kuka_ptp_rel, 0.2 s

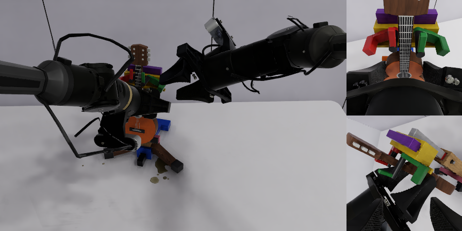R joints 14 99 -68 74 46 -38, 388 -50 233, 33 80 -50, 20 -57 -79, 49. L joints -42 109 -72 58 20 109, 425 21 164, 70 -24 -67, -32 -95 0, 60. Camera -181 -3 618, 78 -6 -62, -8 -100 0

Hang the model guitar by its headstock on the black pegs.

R: GRIP(49.1)
L: PTP_REL {A1 0.22, A2 0.15, A3 -0.20, A4 -0.33, A5 -0.09, A6 0.46}
L: GRIP(18.3)
